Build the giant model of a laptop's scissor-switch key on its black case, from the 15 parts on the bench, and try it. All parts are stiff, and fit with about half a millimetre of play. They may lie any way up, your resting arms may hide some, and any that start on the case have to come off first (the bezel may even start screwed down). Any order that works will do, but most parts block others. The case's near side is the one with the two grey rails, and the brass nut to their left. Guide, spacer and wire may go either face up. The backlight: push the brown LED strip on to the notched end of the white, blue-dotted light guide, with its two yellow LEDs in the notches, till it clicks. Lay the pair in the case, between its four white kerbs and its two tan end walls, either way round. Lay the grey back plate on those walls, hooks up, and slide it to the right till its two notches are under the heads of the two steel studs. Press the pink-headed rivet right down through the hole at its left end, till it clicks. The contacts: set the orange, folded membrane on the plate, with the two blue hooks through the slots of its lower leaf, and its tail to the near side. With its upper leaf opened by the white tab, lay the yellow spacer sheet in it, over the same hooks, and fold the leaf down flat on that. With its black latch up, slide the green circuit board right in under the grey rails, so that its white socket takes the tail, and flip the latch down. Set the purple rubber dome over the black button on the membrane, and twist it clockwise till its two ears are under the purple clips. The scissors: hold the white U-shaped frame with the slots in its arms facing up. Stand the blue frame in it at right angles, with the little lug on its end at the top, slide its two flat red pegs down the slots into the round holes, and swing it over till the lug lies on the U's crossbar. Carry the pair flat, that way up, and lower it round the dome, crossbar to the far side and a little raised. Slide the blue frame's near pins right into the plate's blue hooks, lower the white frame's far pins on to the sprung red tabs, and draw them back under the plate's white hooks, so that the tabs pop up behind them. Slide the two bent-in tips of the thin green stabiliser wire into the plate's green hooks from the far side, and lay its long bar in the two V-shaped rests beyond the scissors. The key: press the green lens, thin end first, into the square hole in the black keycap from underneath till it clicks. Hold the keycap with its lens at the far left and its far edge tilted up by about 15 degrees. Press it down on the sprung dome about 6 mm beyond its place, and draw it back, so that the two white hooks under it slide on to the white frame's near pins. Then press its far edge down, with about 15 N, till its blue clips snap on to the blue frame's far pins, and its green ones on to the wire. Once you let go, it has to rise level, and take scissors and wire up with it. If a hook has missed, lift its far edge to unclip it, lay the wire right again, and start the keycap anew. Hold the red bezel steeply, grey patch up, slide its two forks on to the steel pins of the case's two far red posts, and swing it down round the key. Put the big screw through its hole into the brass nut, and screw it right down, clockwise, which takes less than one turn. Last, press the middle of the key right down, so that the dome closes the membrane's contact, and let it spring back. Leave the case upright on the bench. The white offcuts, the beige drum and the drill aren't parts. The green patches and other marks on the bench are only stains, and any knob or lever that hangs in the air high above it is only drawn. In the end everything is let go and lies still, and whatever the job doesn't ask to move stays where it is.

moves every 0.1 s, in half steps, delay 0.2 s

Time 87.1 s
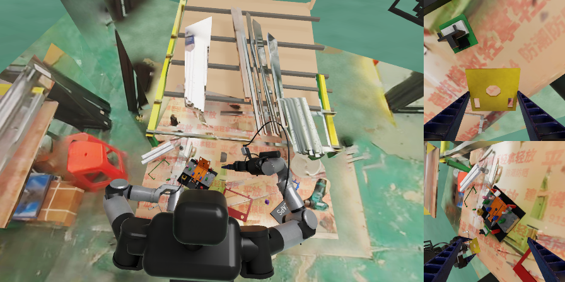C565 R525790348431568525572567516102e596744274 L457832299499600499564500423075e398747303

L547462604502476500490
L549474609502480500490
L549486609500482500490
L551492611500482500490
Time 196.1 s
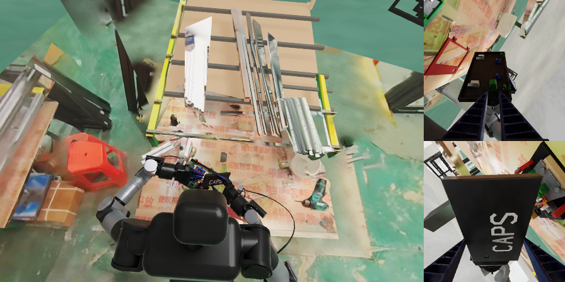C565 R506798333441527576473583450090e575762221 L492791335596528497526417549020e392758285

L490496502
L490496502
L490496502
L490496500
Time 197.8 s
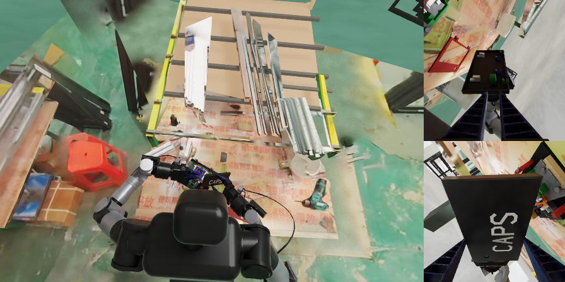C565 R506798333441527576473583450090e577762226 L488789335596528497526417549020e387755283

R458522540451472512490 L384504528529492513540
R460524536448476503490 L389504525529494513534
R462522534446482491490 L387504526529494515538
R466522536447488481490 L385506524527494515522
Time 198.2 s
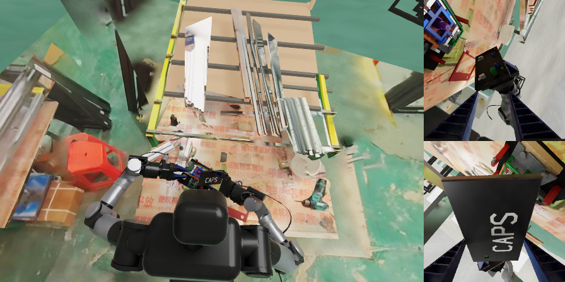C565 R499804337427541555475559423090e584762244 L469790340594535506531411533056e381751279

R466520534451500472490 L385504526529494515527
R466518536456508464490 L384506528527494517519
R460516532464518460490 L387504526527496519510
R462514538472526459490 L387504526527496519500e489488485
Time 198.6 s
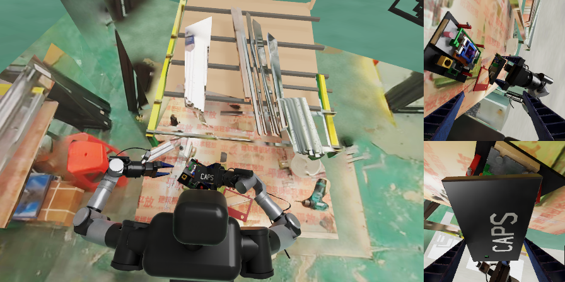C565 R492811344437573527484522404090e580760274 L442791346588543519542410512101e375745273

R458516532482534461490 L385506526527496519500e493490490
R462518536490542459490 L384504528527496519500
R461528528496542466490 L429504517513498513500
R465534528503540470490 L478502505
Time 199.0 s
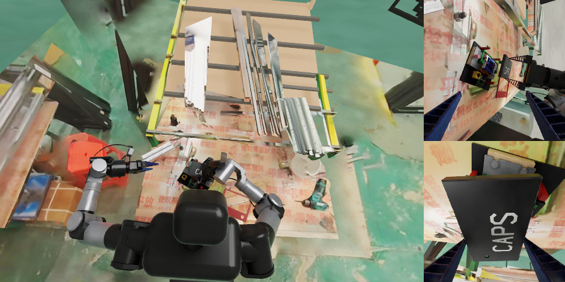C565 R486815351466590526466514407090e565759291 L422791351582549529553415495103e372742271

R481552513501522482490
R492560502500506496490e484498505
R506540500e506496504
R502512500
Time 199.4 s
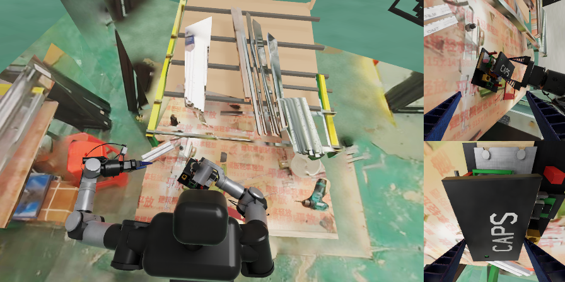C565 R480823355488594531449521416090e548760297 L416791352580551532555417493103e372741271

R496498502
hold
hold
R498502500
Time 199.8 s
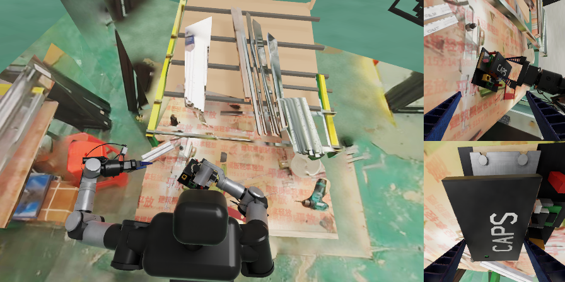C565 R481826356489594532449522417090e549760297 L416792352580551531556417493103e372741271

R498506500
R500510500
R502512500
R502512502e504490510
R502512502e503488514
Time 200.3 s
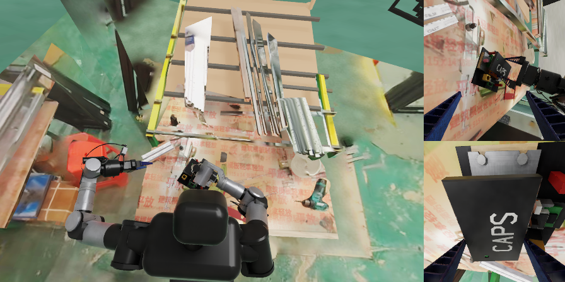C565 R480827356488594532449521417090e549760297 L416792352580551531556417493103e372741271

R502508502
R504508502
R504508502
R504510502
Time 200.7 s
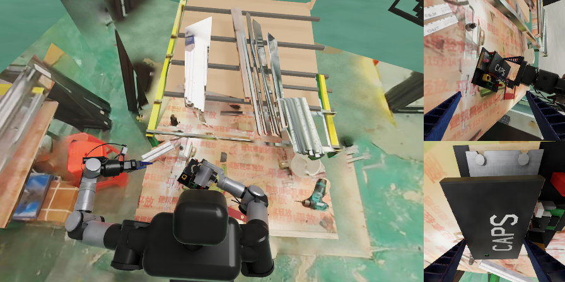C565 R480829356488594532449521417090e549758298 L416792352580551531556417493103e372741271

R502508498
R500508496e502492508
R500508492e502490510
R500508490
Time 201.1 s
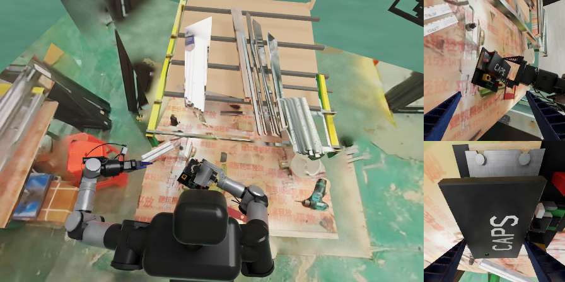C565 R480829356488594532449522417090e549758298 L416792352580551531556417493103e372741271

R499508488
R499508486
R499508488
R499508488
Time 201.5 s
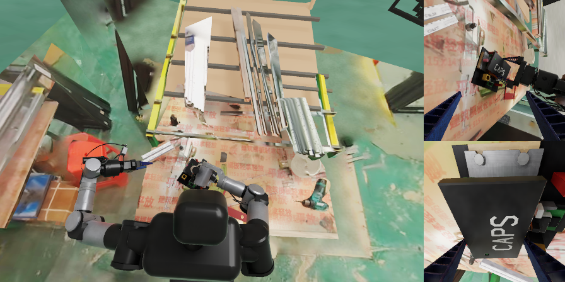C565 R480829356488594533449522417090e550757299 L416792352580551531556417493103e372741271

R499508488
R499508488
R499508488
R499508488
R499508488
R499508488
R499508488
R499508488
R499508488
R499508488
R499508488
R500506492498498502490
R504506496502496506490
R506504500504496508490
R508502504506498508490
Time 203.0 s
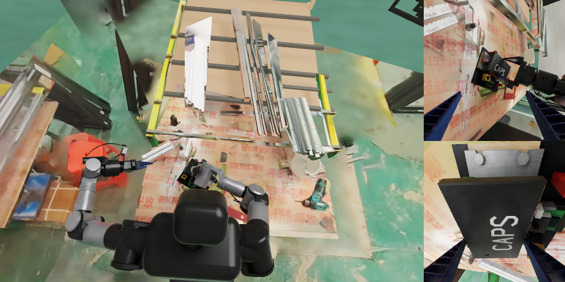C565 R480829356487593533449522417090e551757299 L416792352580551531556417493103e372741271

R508504504504498504490
R508506502
R506506502
R506508502500502500490
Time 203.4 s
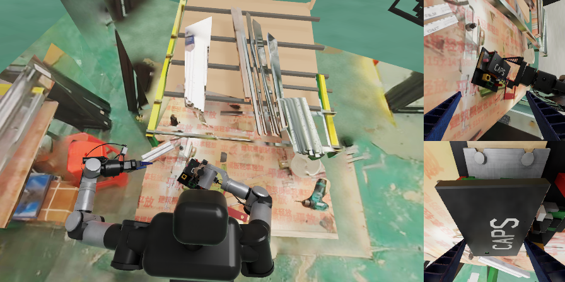C565 R480830356481592535450522416090e555758297 L416792352580551531556417493103e372741271

R506508500
R506506500
R508506500
R508506500
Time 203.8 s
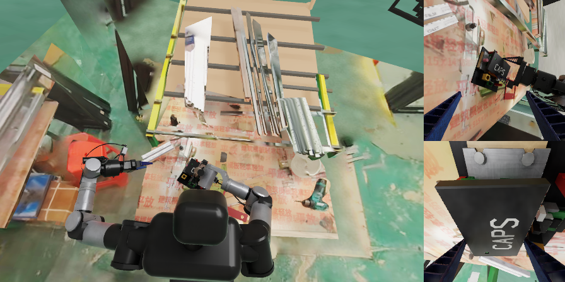C565 R480830356481591536450522416090e555759297 L416792352580551531556417493103e372741271

R508506500
R508506500
R508506500
R508506500
R508506500
R508506500
R508506500
R508506500
R508506500
R508508500502500502490
R508510502504500504490
R508512502504498504490
R508512502504498504490
R508510500
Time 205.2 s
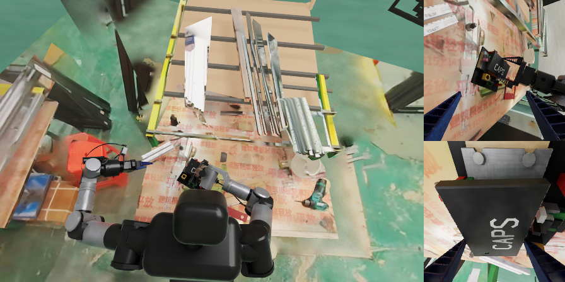C565 R480830357478590538450522416090e556759296 L416792352580551531556417493103e372741271

R510510498
R510510498
R510510498
R510510498
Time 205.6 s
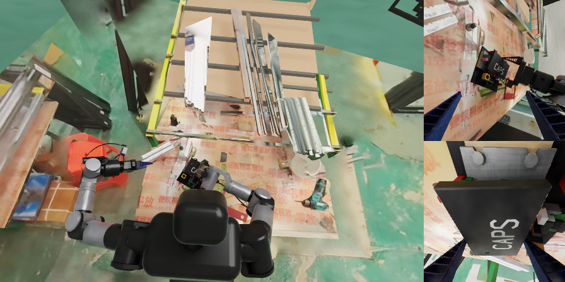C565 R480830357475589539450523416090e557760295 L416792352580551531556417493103e372741271

R510510498
R510510498
R510510498
R510510498
R510510498
R510510498
R510510498
R510510498
R508510496
R506510492
R504512490
R503512488
R503512486
R501512484
R501512484
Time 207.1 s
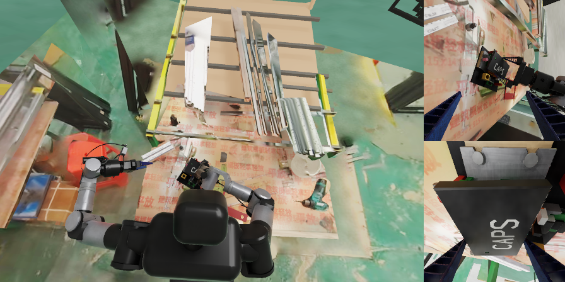C565 R480830357476588540450524417090e557760294 L416792352580551531556417493103e372741271

R505512488
R506510492
R506510492
R506510492
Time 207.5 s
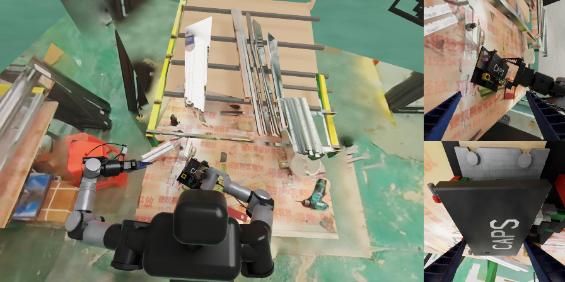C565 R479830356476589540450523417090e557760294 L416792352580551531556417493103e372741271

R506510492
R506510492
R506510492
R506510492
R506510494
R506510494
R506510494
R506510494
R506510496492502502490
R508510498488500505490
R510510502488500505490
R512510505488502505490
R512512503490502506490
R510512500490502504490
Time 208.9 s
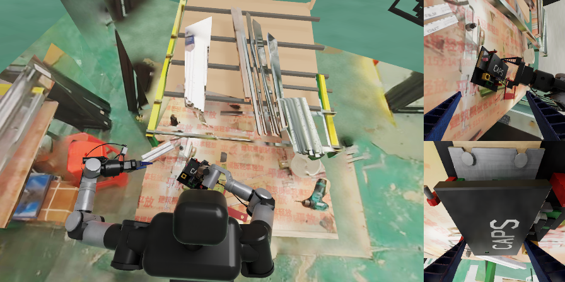C565 R479831355471590533450515415090e558759295 L416792352580551531556417493103e372741271

R508510498490502502490
R508512498490502502490
R508512498490500504490
R508510498490500504490
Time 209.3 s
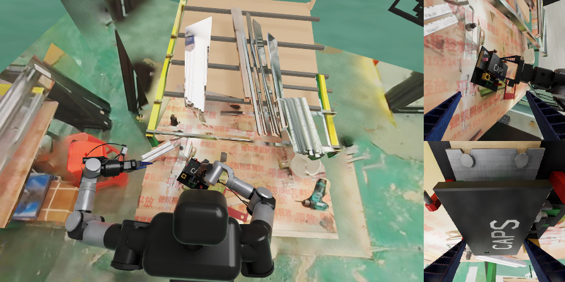C565 R479831356468591527449508414090e558758296 L416792352580551531556417493103e372741271

R508510496492502502490
R508512496492502502490
R508510496494500502490
R508510496
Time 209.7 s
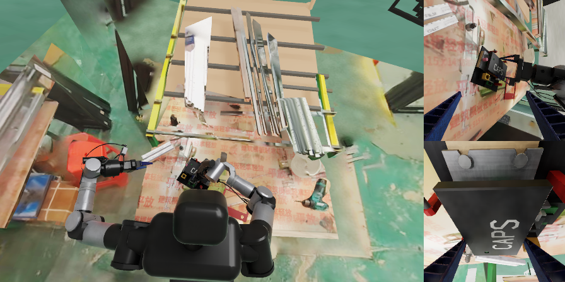C565 R479832356464591522449501414090e558757297 L416792352580551531556417493103e372741271

R508512496
R508512496
R508512496
R508510496
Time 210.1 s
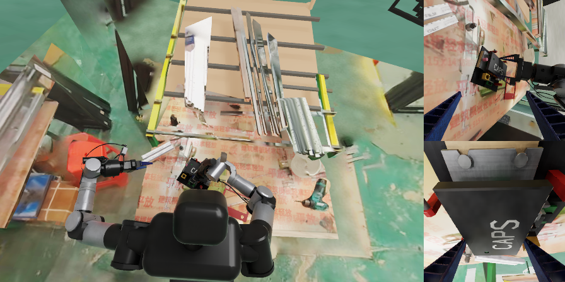C565 R479832356464591521449500414090e558757297 L416792352580551531556417493103e372741271

R508510496
R508510496
R508510496
R508510496
R508510496
R508510496
R508510496
R506502496
R504494498
R502486500500500498490
R498480502
R498486502502500500514
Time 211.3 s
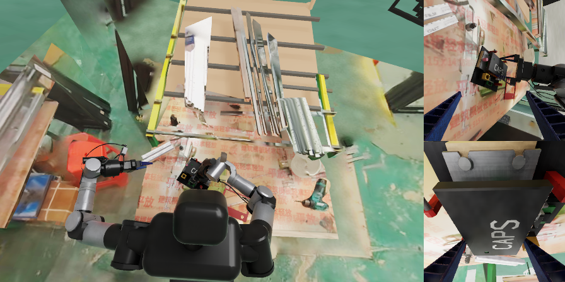C565 R480831356464591521449500414090e559757297 L416792352580551531556417493103e372741271

R500494502502500500513
R500498502502500500509
R500498504
R504476500
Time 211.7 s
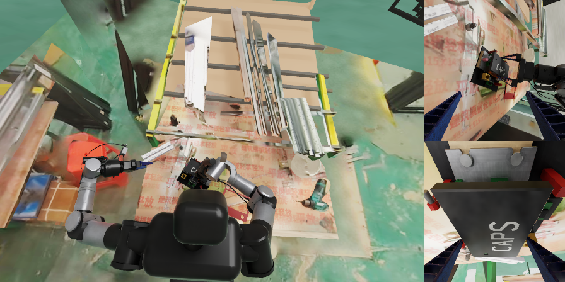C565 R479829356465591521449500414101e559756298 L416792352580551531556417493103e372741271

R510454496
R514424495
R514404493
R506434500
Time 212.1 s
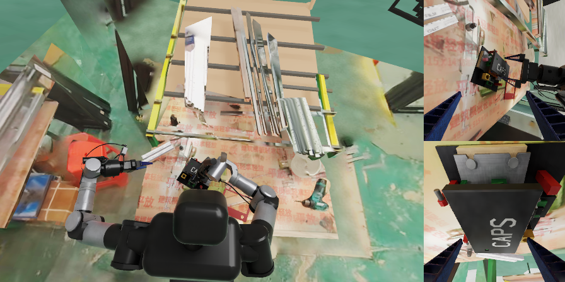C565 R482824354465591521448500414101e562755298 L416792352580551531556417493103e372741271

R498476504
hold
hold
hold
